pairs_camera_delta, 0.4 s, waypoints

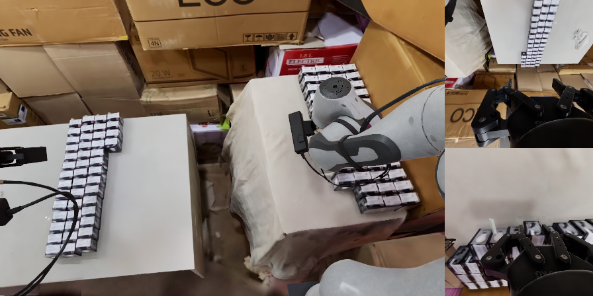R 328 4 984, 21 41 89, -6 -90 43, 46. L -400 15 603, -3 -3 100, -100 8 -3, 87. Camera 1136, 0 -43 -90

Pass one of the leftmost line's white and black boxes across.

R: position x=+0 y=-1 z=+0 rotation rx=+0.2 ry=-0.2 rz=+0.1 grip=-43
